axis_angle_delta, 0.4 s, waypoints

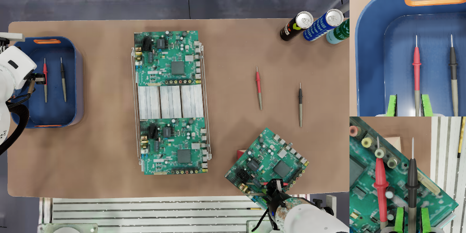R 248 -273 111, 0 -2 -100, -100 2 0, 19. L 602 426 113, 26 18 -95, 3 -98 -18, 25. Camera 455 0 846, 4 -1 -100, -1 -100 1

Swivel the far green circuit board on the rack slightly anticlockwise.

right position: 1.2 0.8 5.4; rotation: 0.01 -0.07 1.00 3.1; gripper: 1.9
left position: 0.0 0.0 0.0; gripper: 2.4
